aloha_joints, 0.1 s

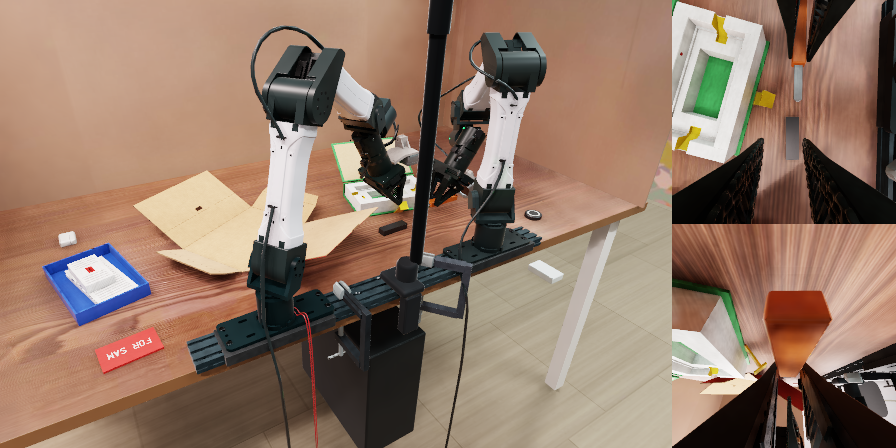R joints -27 91 46 -63 -29 55, 190 -254 53, -1 56 -83, -100 -4 -1, 19. L joints -58 109 76 -35 14 27, 204 -134 84, 0 -44 -90, -100 -5 2, 39. Camera -592 453 565, 76 -42 -49, -48 -88 0
[-1.010, 1.901, 1.328, -0.617, 0.238, 0.479, 0.44, -0.467, 1.580, 0.797, -1.099, -0.514, 0.966, 0.21]

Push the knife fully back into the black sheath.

[-1.009, 1.950, 1.323, -0.609, 0.221, 0.477, 0.43, -0.467, 1.580, 0.797, -1.099, -0.514, 0.966, 0.00]
